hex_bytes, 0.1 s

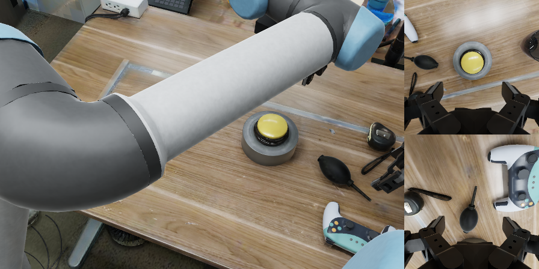R 378 723 425, -18 97 19, -63 3 -77, 85. L 171 604 589, -1 100 -1, -81 0 58, 85. Camera 870, 0 81 58, 100 0 0

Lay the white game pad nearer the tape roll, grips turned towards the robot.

8008008008008008000147FD7FC803800800800001
